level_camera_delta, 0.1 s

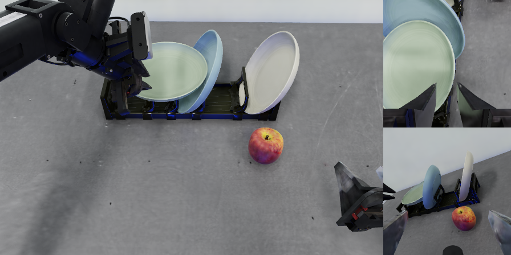R 236 416 263, -32 13 94, 85 47 23, 90. L -88 456 492, 45 80 40, 13 39 -91, 22. Camera 630, 0 77 64, 100 0 0

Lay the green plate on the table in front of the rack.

R500500500 L490512499508514526511
